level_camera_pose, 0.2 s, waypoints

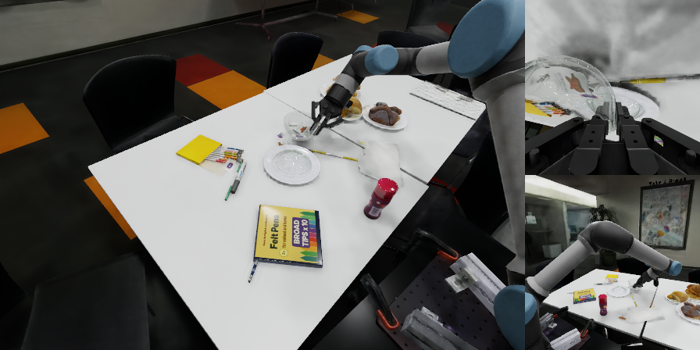R 217 534 753, -51 70 -50, 80 18 -57, 8. Camera 605, 5 71 70, 100 -7 0
R554634438449570450580518443008

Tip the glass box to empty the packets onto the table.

R547631443461583460583513445000
